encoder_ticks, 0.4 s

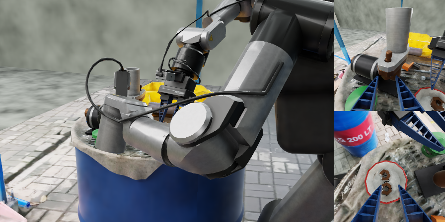R joints -94 -59 97 -113 91 -31 85, 356 9 64, 11 55 -83, 98 -18 1, 32. L joints -21 45 -21 -94 -61 -37 -12, 461 77 101, 49 -85 -19, -87 -49 -1, 33. Camera -121 973 430, 42 -86 -29, -90 -44 0
983,1371,3148,761,3086,1700,3014,32,1812,2556,1808,978,1355,1622,1915,33

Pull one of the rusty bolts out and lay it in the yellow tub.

1293,1237,2962,745,2821,1876,2612,32,1789,2539,1789,994,1343,1634,1907,28
